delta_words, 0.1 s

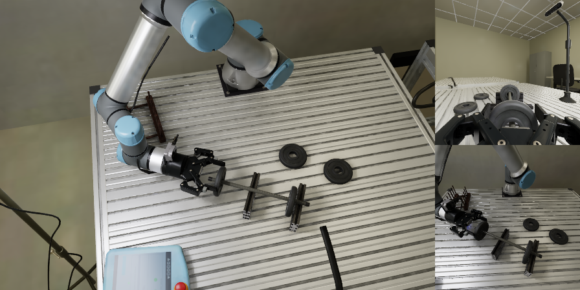R 7 1030 557, 96 0 -29, -29 1 -96, 85. Camera 1126, 0 84 55, 100 0 0

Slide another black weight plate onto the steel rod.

R right 18 near 6 tipaway 0 close 10
